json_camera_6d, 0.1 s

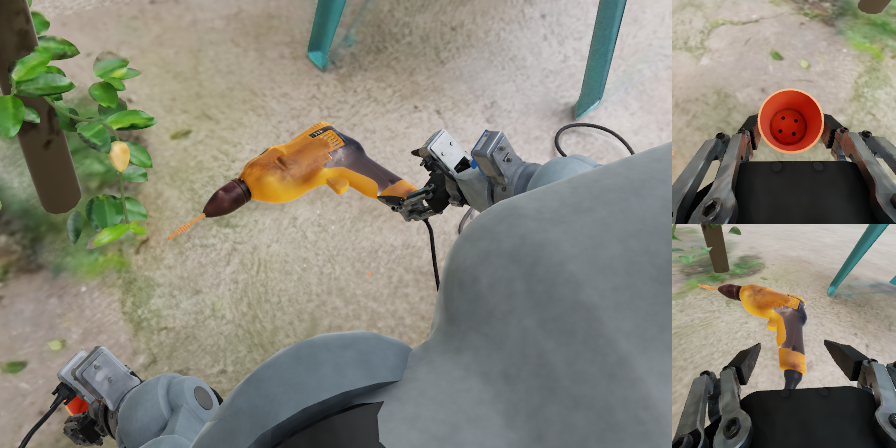R 88 -70 1241, -63 -13 77, 57 -74 35, 90. L -318 228 1105, -51 11 85, 59 -68 44, 61. Camera 1084, 0 -55 -84
{"right": {"position": [0.088, -0.070, 1.241], "rotation": [-0.524, -0.656, -0.543, 0.572, -0.744, 0.345], "gripper": 0.090}, "left": {"position": [-0.318, 0.228, 1.105], "rotation": [-0.626, -0.724, -0.288, 0.586, -0.681, 0.439], "gripper": 0.061}}

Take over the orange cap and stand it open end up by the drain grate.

{"right": {"position": [0.083, -0.070, 1.250], "rotation": [-0.525, -0.651, -0.549, 0.572, -0.747, 0.339], "gripper": 0.084}, "left": {"position": [-0.319, 0.228, 1.107], "rotation": [-0.626, -0.724, -0.289, 0.586, -0.682, 0.438], "gripper": 0.044}}
